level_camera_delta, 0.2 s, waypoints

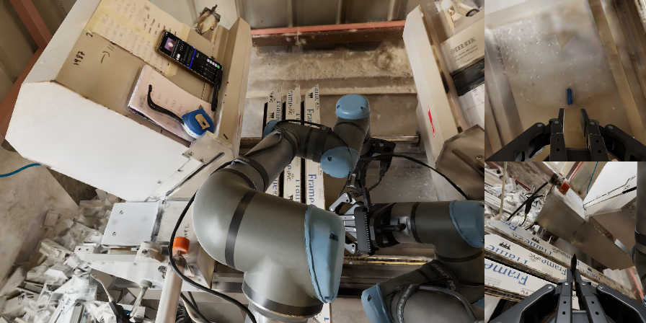R 77 772 435, -76 53 37, -5 -62 78, 7. L 217 956 642, 16 98 -8, -41 -1 -91, 30. Camera 1060, -10 78 62, 99 13 0

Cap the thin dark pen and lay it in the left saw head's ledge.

R501499500505497498493 L503509499499498499501
